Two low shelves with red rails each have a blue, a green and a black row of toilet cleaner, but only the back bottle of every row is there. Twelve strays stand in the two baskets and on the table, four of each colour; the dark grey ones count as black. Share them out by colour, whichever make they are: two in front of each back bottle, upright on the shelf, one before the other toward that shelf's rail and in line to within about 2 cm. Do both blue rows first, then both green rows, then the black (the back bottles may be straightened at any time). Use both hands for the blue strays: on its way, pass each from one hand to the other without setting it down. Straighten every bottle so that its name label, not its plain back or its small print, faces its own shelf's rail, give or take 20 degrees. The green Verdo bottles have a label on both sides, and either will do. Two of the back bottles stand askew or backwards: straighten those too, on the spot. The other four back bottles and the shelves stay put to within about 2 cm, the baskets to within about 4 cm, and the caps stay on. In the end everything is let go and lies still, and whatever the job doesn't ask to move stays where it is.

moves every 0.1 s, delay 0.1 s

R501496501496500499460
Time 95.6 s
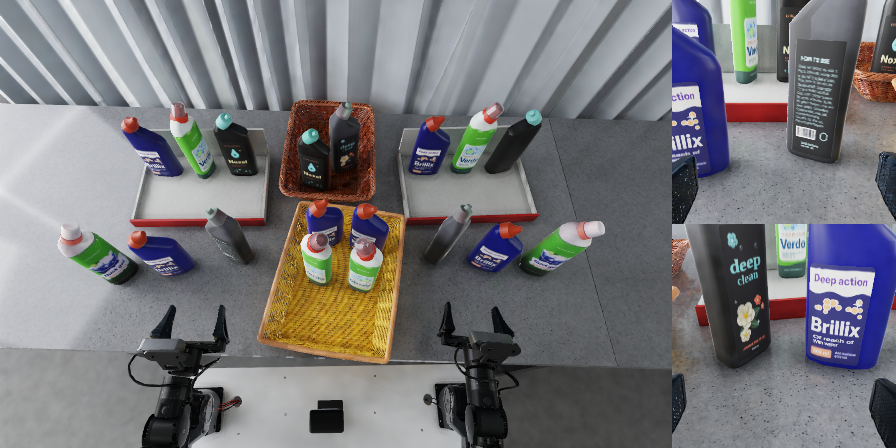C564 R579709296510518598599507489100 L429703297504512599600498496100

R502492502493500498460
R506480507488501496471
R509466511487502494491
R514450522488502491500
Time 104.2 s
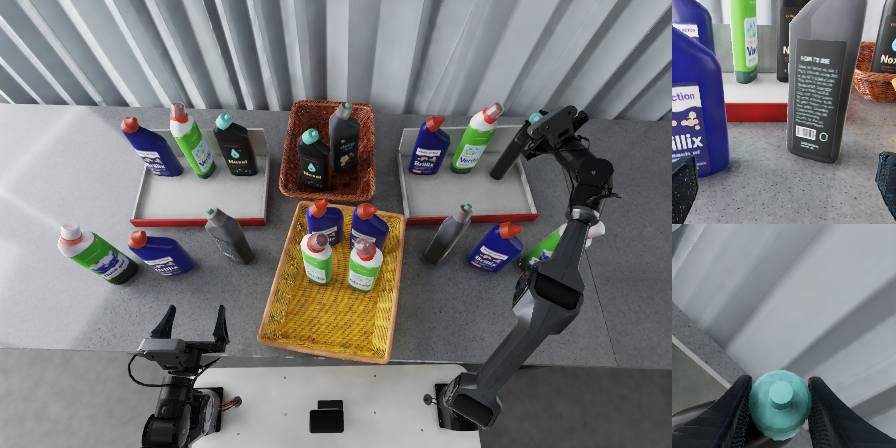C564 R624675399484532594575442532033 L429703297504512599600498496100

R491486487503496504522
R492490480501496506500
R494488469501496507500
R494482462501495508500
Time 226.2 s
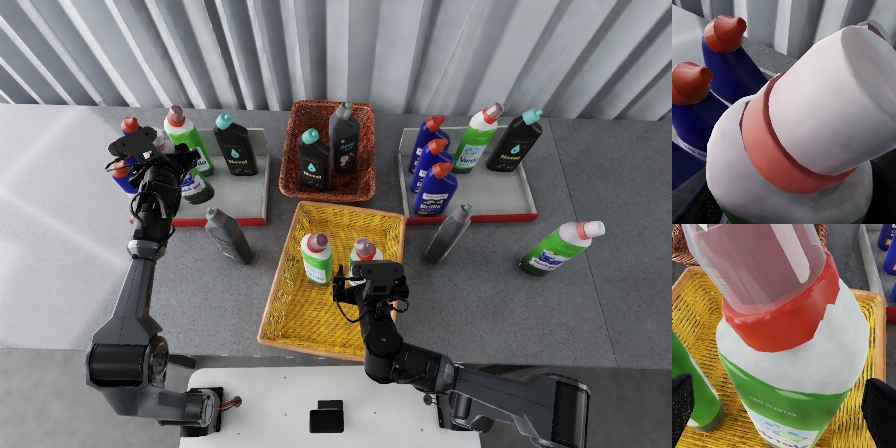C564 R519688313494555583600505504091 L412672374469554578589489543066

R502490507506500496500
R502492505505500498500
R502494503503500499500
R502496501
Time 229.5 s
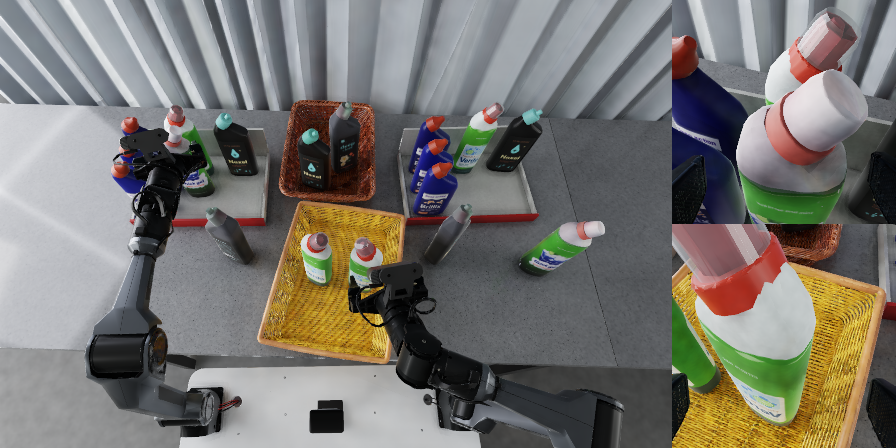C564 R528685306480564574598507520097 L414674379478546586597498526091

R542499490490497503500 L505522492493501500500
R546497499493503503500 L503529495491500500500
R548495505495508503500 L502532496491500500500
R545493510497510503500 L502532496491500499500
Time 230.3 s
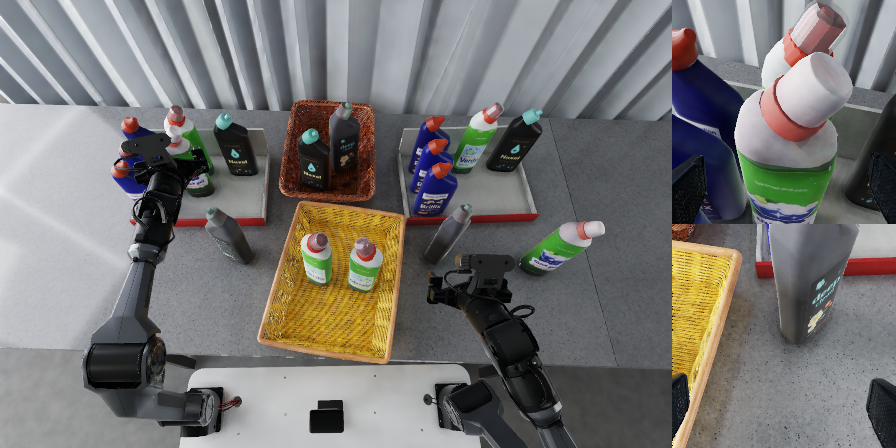C564 R569683306501573568600506492097 L415678377478549584597500525091

R545482526508512503500 L501507501
R548481529510513502500 L500504501
R552480531511513501500
R560479532512513500500
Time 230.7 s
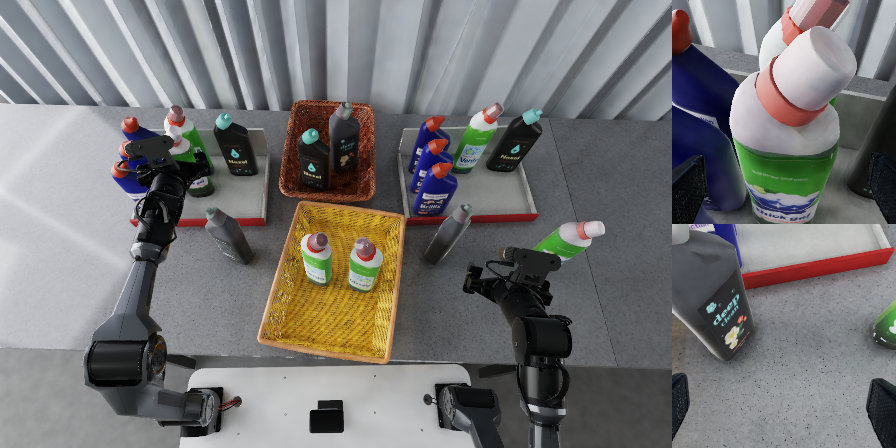C564 R589680307516572568596503473097 L415680377478551583597500525091

R566477532514513500500
R569479530514511499500
R571480527514510497500
R563485527513507496500
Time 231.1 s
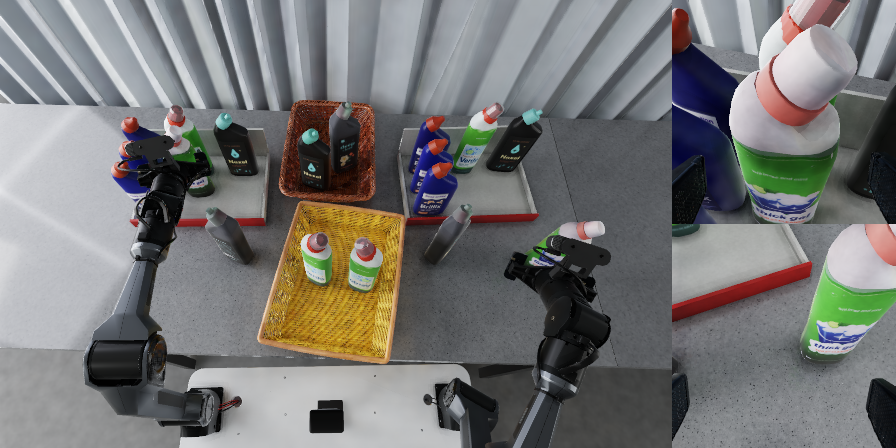C564 R612679309529571564591500459097 L415680377478551583597500525091

R555489527512506496500
R537495528510503498500
R523498527509501499500
R512493525510501500500
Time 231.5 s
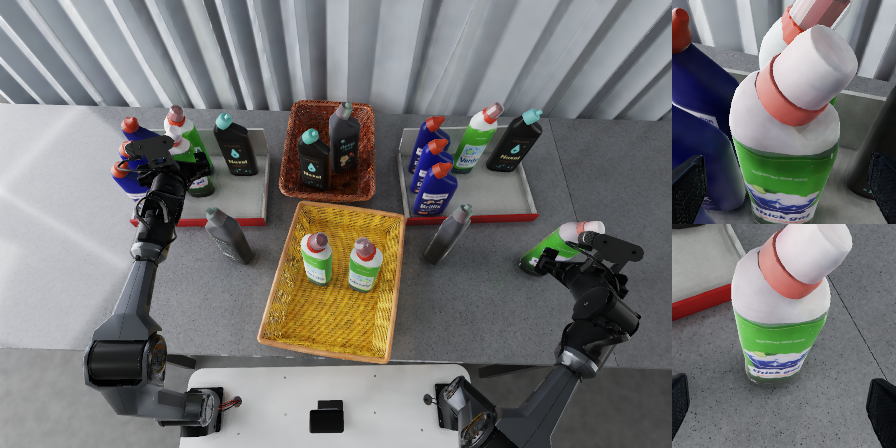C564 R624682311534571562590496456097 L415680377478551583597500525091

R507488523512501500500
R505486521513501500500
R504485520512501500500
R504486520512501501500
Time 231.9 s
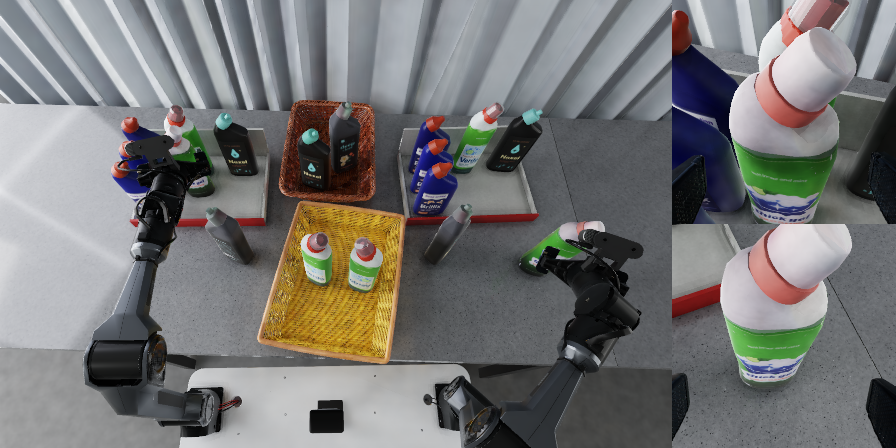C564 R626683312534571561590495456097 L415680377478550584597500525091

R503486520512501501500
R503486518512501501500
R502487514510501500500
R501489510507501500500
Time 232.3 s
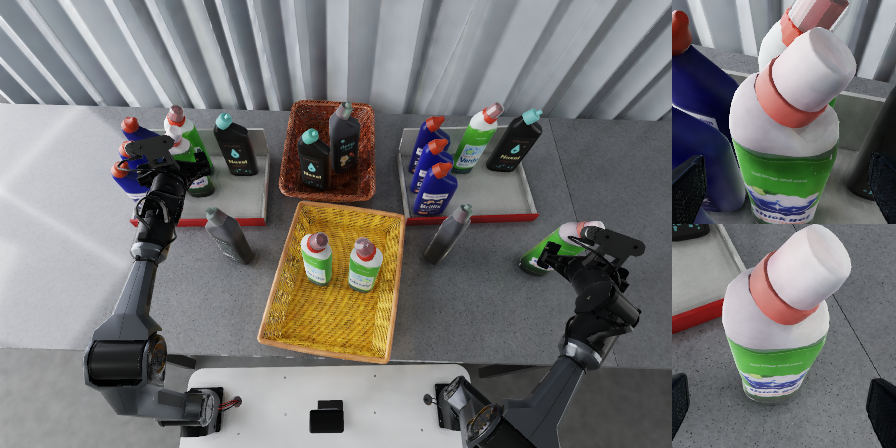C564 R626681316534567566590499455097 L415680377478550584597500525091

R501493505504501500500
R500497502
R499498501
hold
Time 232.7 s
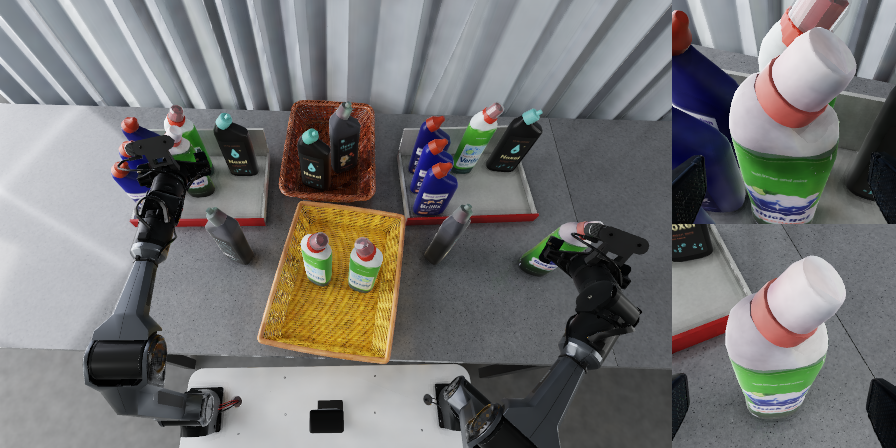C564 R627680317535565568589500455097 L415680377478550584597500525091

hold
hold
hold
R504507507500502499500
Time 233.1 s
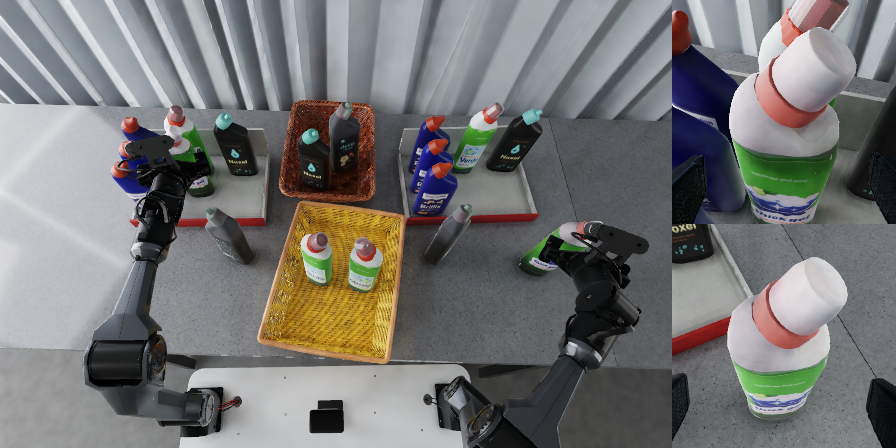C564 R627680317534565568589500455097 L415680377478550584597500525091

R508514514500505499500
R512520520500505499500
R514524521499504499500
R513521518
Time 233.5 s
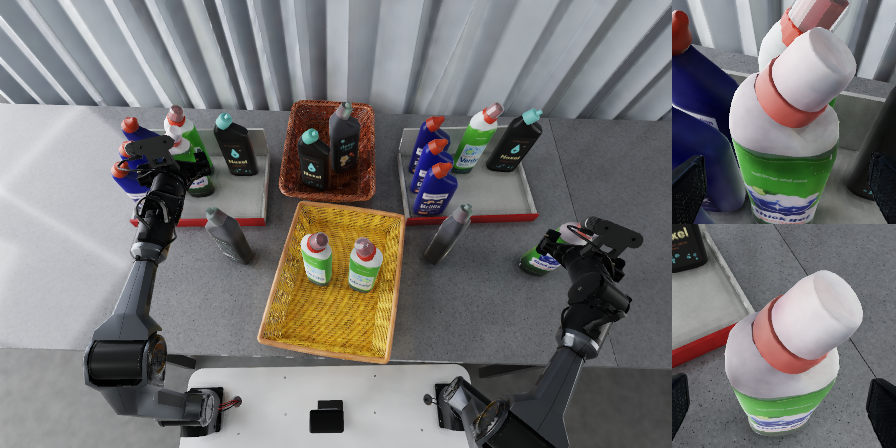C564 R629684323537564567587501451097 L415680377478550584597500525091

R511516515
R508511510
R505507506
R503503502499500499460
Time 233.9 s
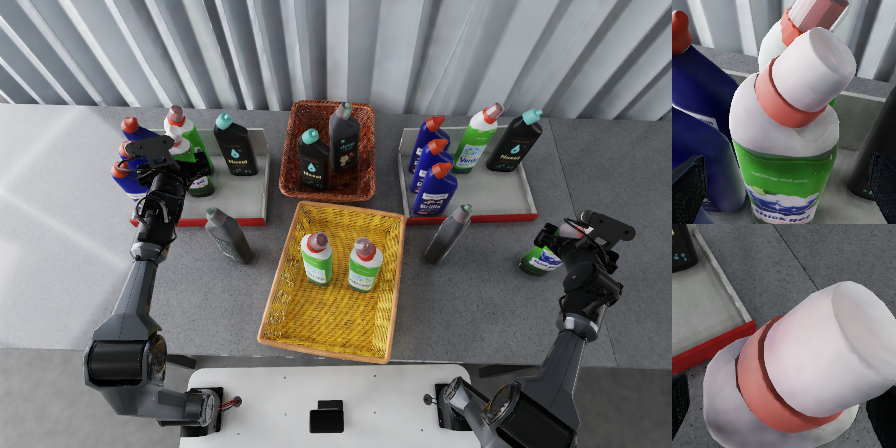C564 R632689327537565567586502450097 L415680377478550584597500525091

R502501499499500499460
R502500498500500498460
R501499498500499498460
R501499498499499498460
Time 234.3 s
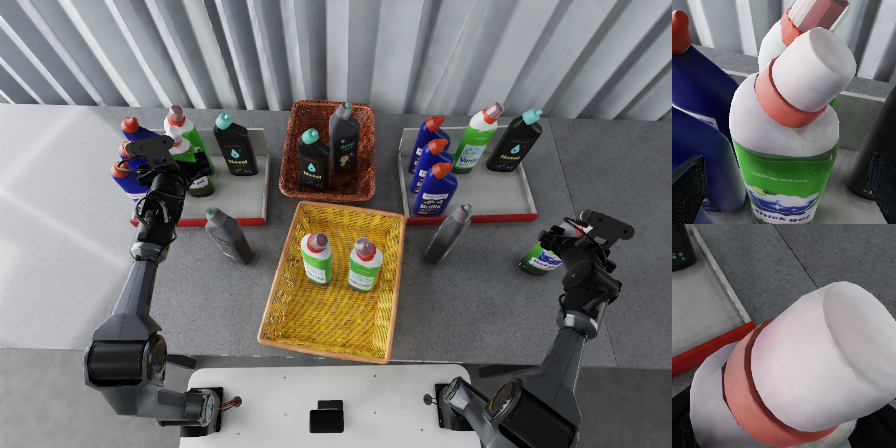C564 R632689328537565566586502450067 L415680377478550584597500525091

R500499498499499498460
R502482500502500497490
R503466501505501495490
R501464500503500497490
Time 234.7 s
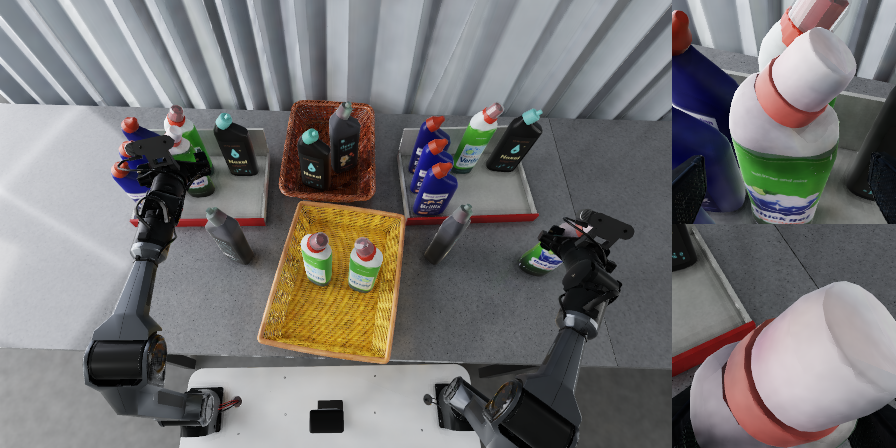C564 R632689328537565566587501450066 L415680377478550584597500525091

R501463499502500498490
R502466501504500497490
R503472501505501497490
R503476502505501496490
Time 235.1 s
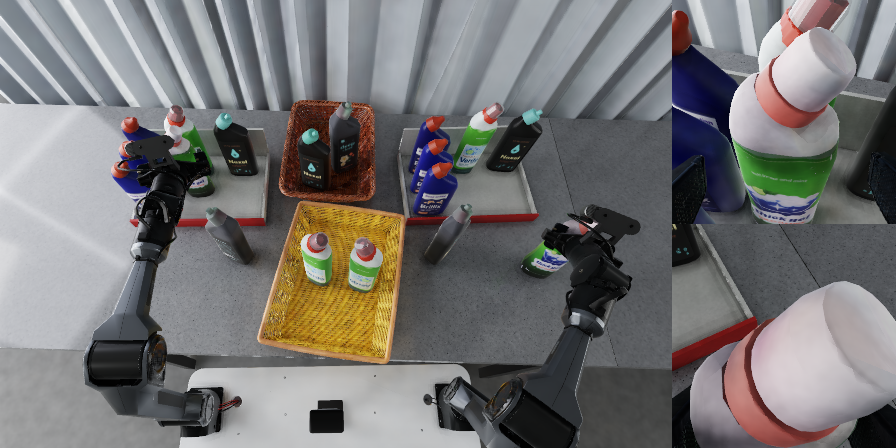C564 R631686327535568564587501451066 L415680377478550584597500525091

R503477502506501496490
R504476503506501496490
R504475503506501496490
R503478503506501496490
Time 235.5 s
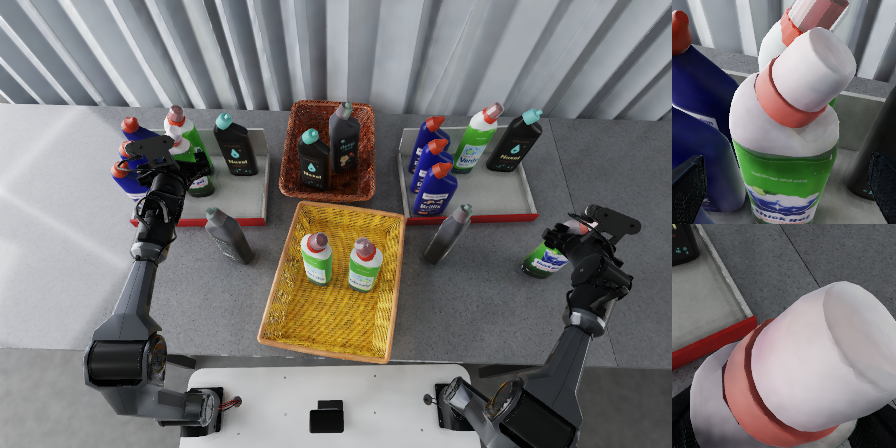C564 R632685327536568564587500451066 L415680377478550584597500525091

R502485501504501497490
R501491500503501498490
R501493500
R500494500
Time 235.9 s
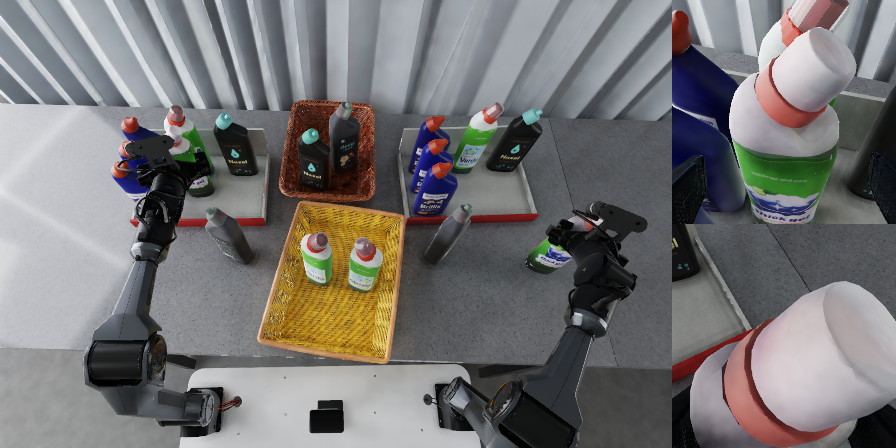C564 R632681328538565566587501450066 L415680377478550584597500525091

R500496501
R500498501
hold
hold
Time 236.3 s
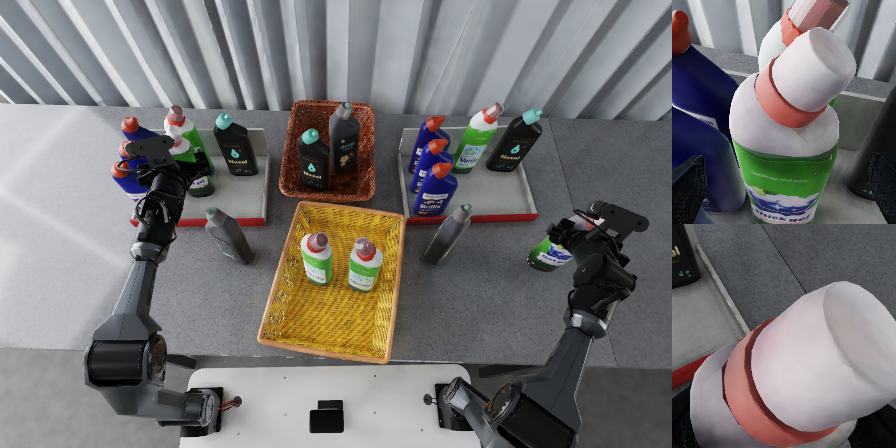C564 R632680328538564566586500450066 L415680377478550584597500525091

hold
R495496507500498501490 L505496493499501502500
R490493514500497501490 L509492486498503504500
R481486527501494502490 L519484474497506507500
R475485536500491503490 L526476465496508510500
R469483545500489503490 L534472457495510511500
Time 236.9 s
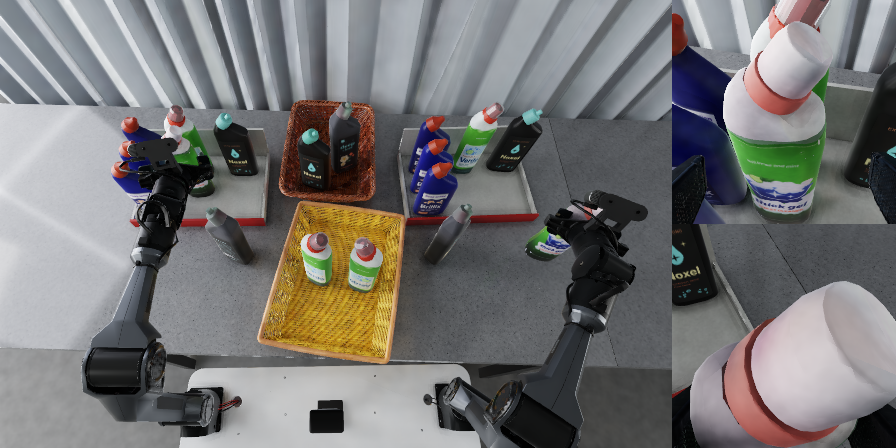C564 R629675334536562570589501454066 L418677373479551584598505521091

R465481550501488503490 L539472453495511511500
R462481554501489502490 L543480450494513510500
R462483554501489501490 L546488449494514509500
R465491551500490501490 L549497449493515507500
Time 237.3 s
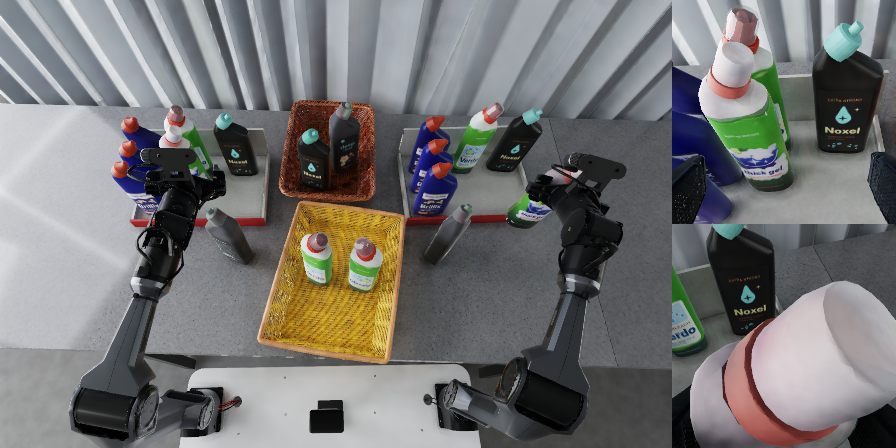C564 R617667351525560576594504466066 L431666359485550585598517507091

R468498547499491500490 L552503449493516505500
R472507541498493500490 L553510449491516502500
R476512537497494500490 L553514449490516500500
R481515531496495500490 L553519449489515498500
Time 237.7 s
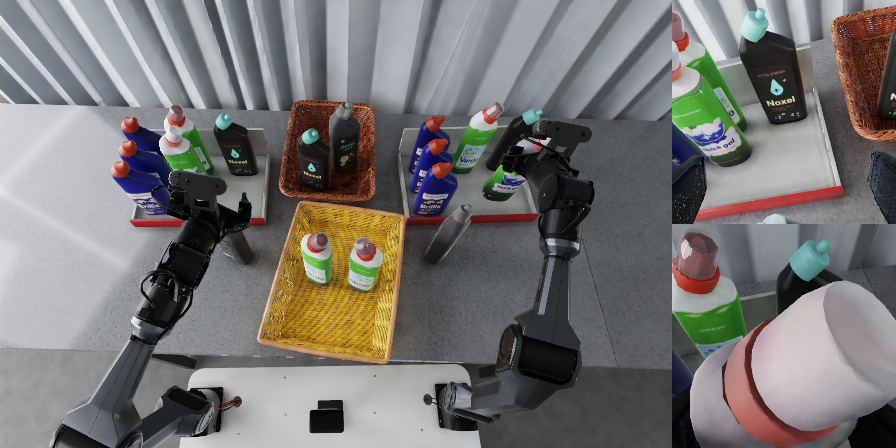C564 R605668370516560578597504477066 L451664339501554584597520486091

R484514526496496500490 L554523449488515497500
R488512519497497500490 L554526450487515496500
R491510513497498499490 L555528450487514495500
R496503505 L555527454488514495500
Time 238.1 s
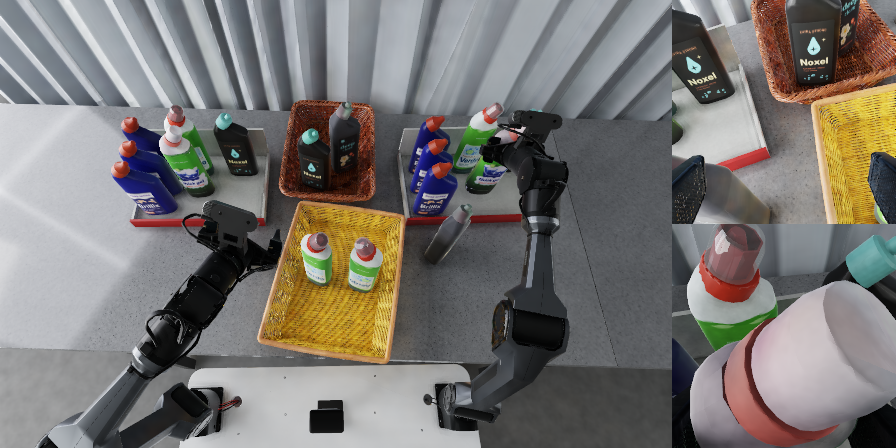C564 R600676380511564576598504482066 L469667322520561577593512466091

R499496499 L555526458489514494500
R501491494 L548525471491511495500
R502489493 L542524482493509496500
R502489492 L530520496496505497500
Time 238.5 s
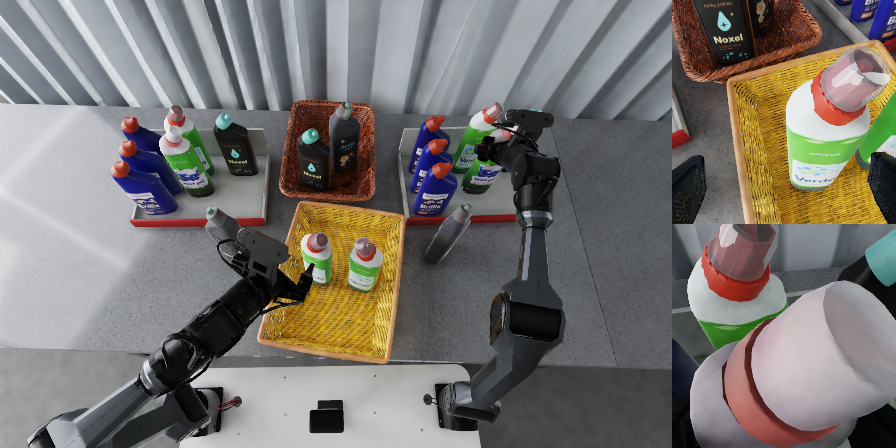C564 R600677381511565575598504482066 L482671311534564569589503454091

R502490492 L521518505498503499500
R501491493 L513517506
R500491494 L508515505497500502500
R500493496 L505513504497500503500
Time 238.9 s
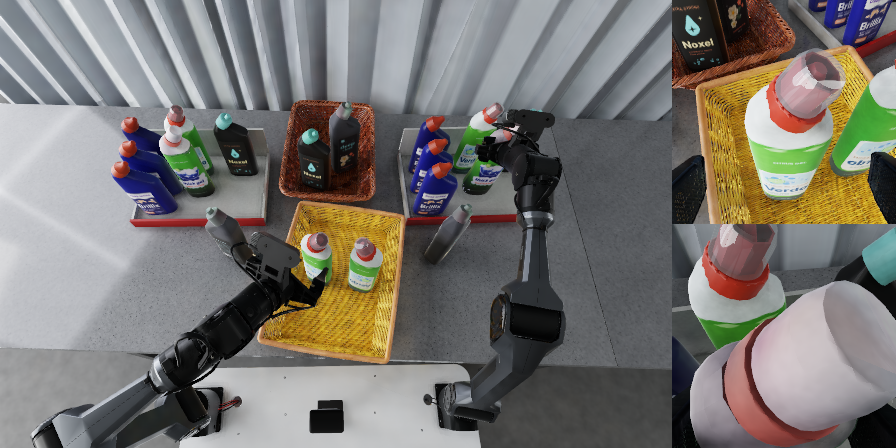C564 R600676380512565575598503482066 L488673311539562568587499451091

R500497498 L504513503497500503500
L504513503497500503500
L504512503497500503500
L503510503498500503500
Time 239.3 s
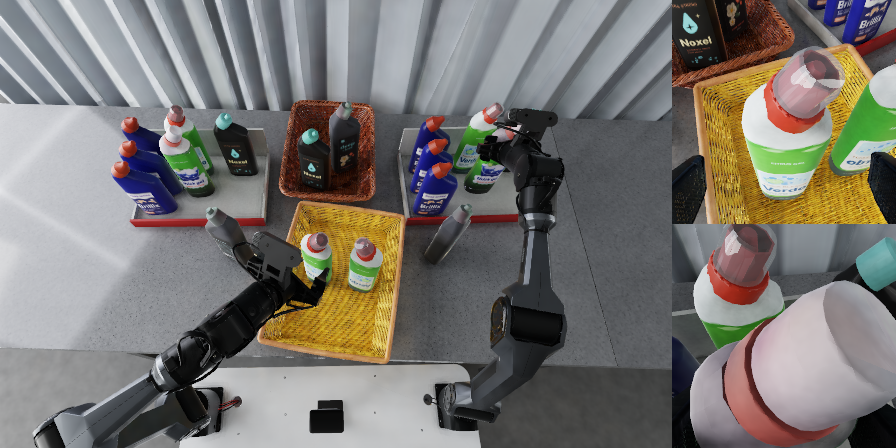C564 R600674380512564576598503482066 L489675311539563567587499451091

L501506502
L500503501
hold
hold
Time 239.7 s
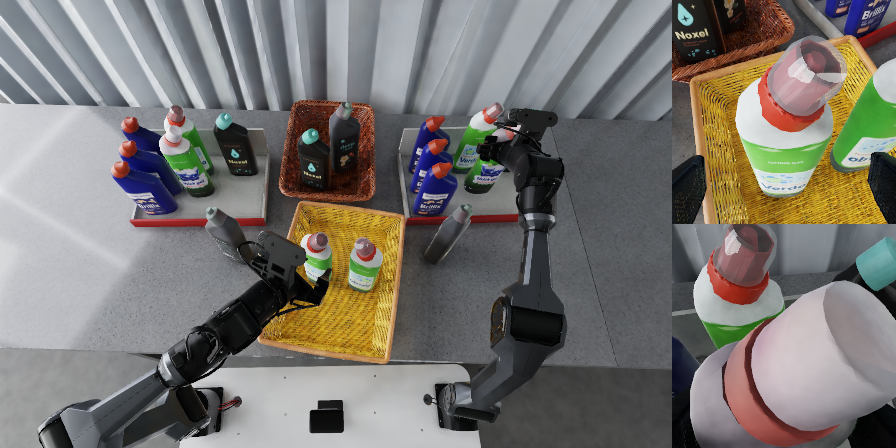C564 R600675380512564576598503482066 L489676311538564566587500450091

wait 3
R495502507500498500490
R490503513499497500490
R488506518499497501490
R486509520499496501490
R490515516499497501490
R494518511
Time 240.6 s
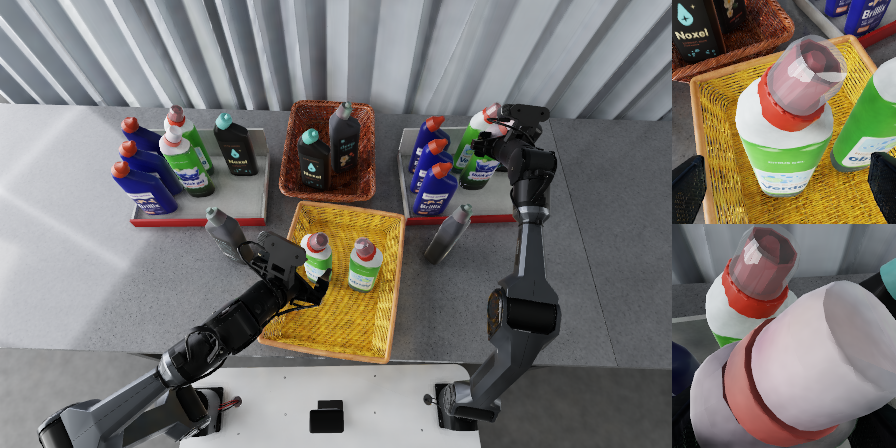C564 R597677385510565575599503485066 L489676311538564566587500450091

R497516507
R498513505
R498509504
R498506503
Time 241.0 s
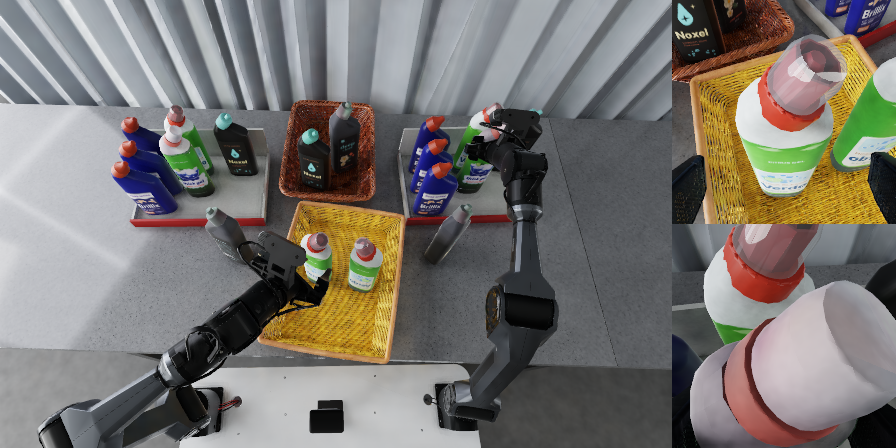C564 R596683386509567574599503485066 L489676311538564566587500450091

R498502503
R498500502503499500490
R498507500500499500490
R498515498496499501490
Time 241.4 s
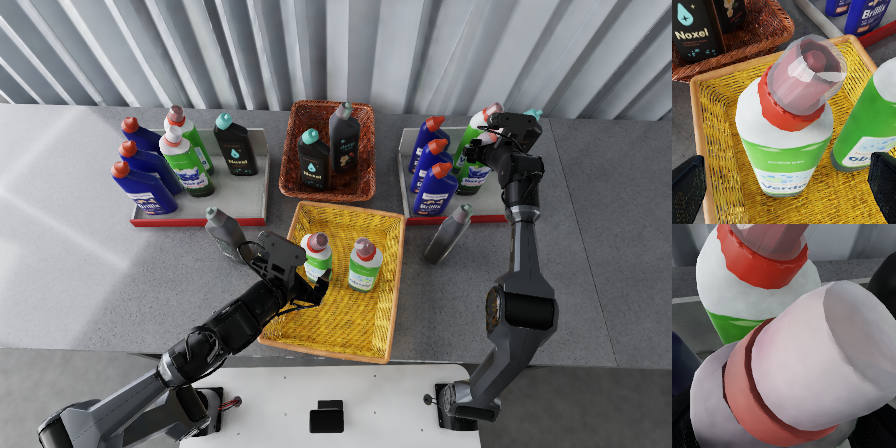C564 R596685386509566574599502486066 L489676311538564566587500450091

R497523496493499502526 L504507506500501500500
R497531494490499502526 L508514513499503500500
R497525491491500502522 L512518520500503499500
R497520488491500502500 L515518522
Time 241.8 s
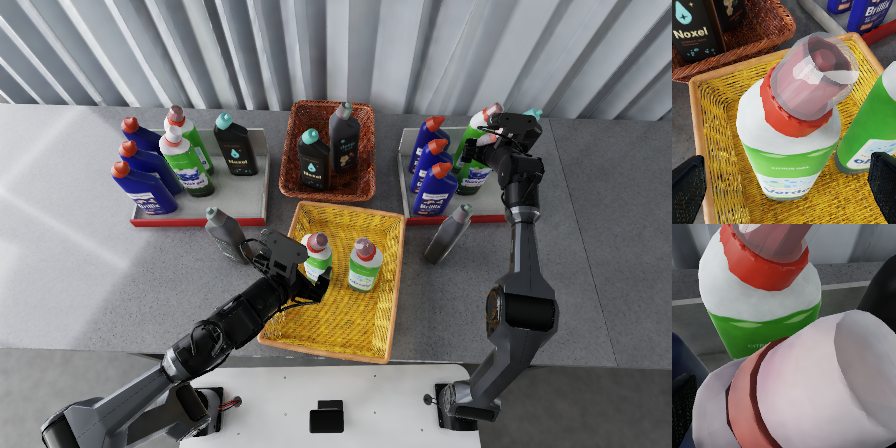C564 R596685386509566575599502486091 L490680315538566565586501449091

R496511485493500502500 L514514519
R497503483495500501500 L512510515
R497499481496500501500 L509505510
R497497480497500501500 L507501506
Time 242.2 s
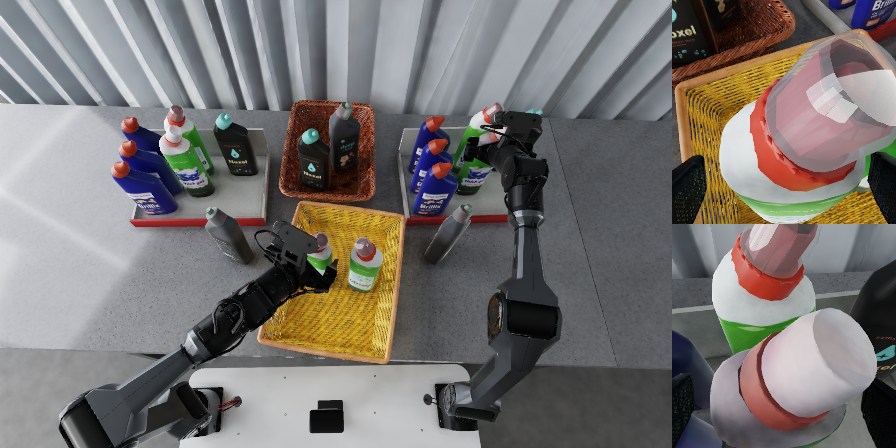C564 R596679383510563577599502486091 L494686320538566565586501448091

R497508485495500502500 L504498503501500498460
R498519491492500502500 L503496501501500498460
R499528496491500502500 L502494500501500498460
R499532498490500502500 L501494500501500498460
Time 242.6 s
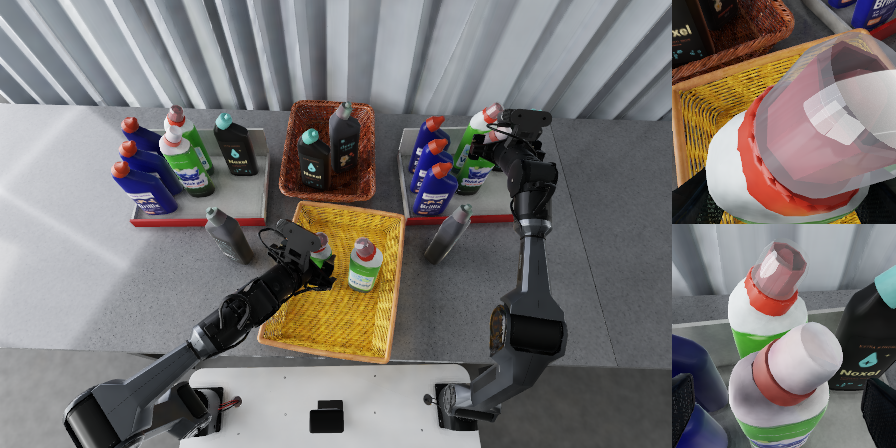C564 R595671380510559580599502486091 L495687321539566565585501448065

R499532498490500502500 L501494500501500498460
R499532498490500502500 L501494500501500498460
R499528498491500502500 L504469501505501495490
R499522500493500502500 L506443502509502492490
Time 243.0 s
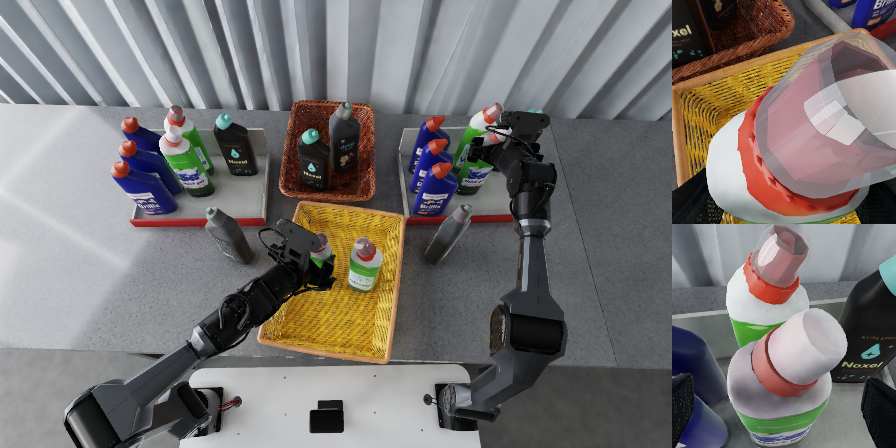C564 R595675379510563577599502486091 L495687321538566565586501448065

R500514500496500501500 L504440501507502494490
R500506500 L502437500506501495490
L500442499504501496490
L498449498501500497490
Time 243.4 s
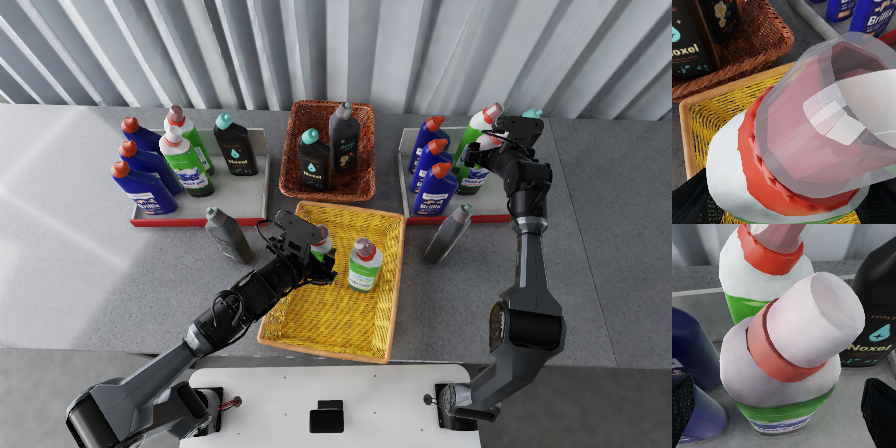C564 R595679379509566575599502486091 L495678322538566565586502448065

L499460498502500496490
L501467498504501495490
L502472499505501494490
L503473500506501494490
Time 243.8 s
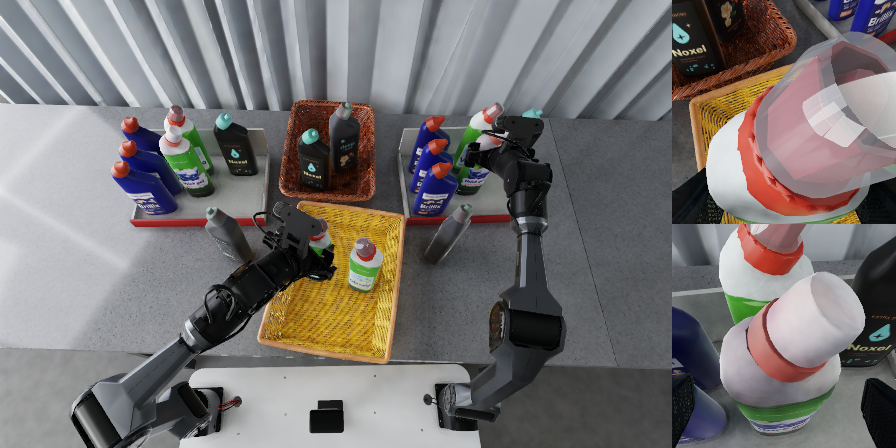C564 R595679379509566575599502486091 L494674321535570562586502449065

L503472500506501494490
L503471500506501493490
L502474500506501494490
L501481499505501496490
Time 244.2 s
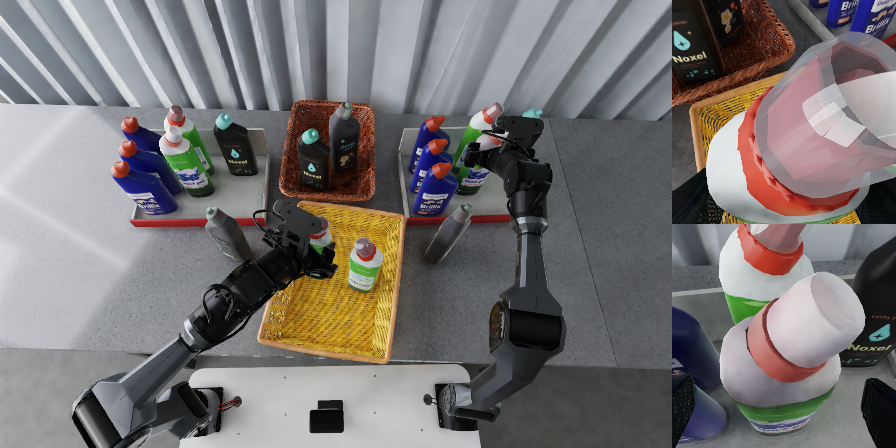C564 R595679379509566575599502486091 L495670322537568564586501449065

L501487499503501497490
L501492500502501498490
L501496500
hold
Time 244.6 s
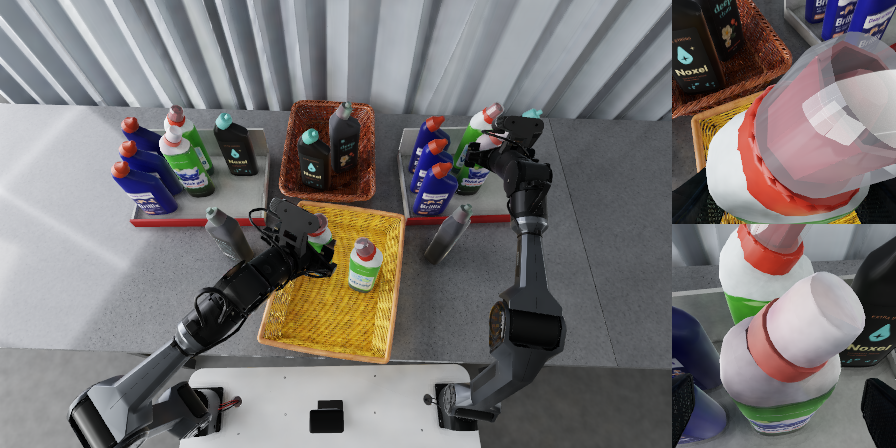C564 R595679379509566575599502486091 L495667321539565565585500448065

hold
hold
hold
R499497495 L493497506500499500490
R499494490 L487493513
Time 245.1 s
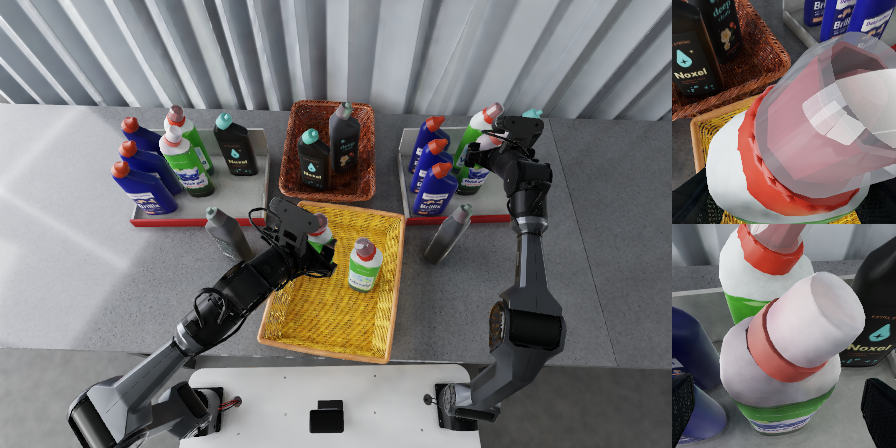C564 R595679379509566575599502486091 L495667322540565565585500448065

R498492488 L474490526501496500490
R498489487 L465488535502495501490
R499492491 L456490544502493500490
R499497494 L453491549503493498490
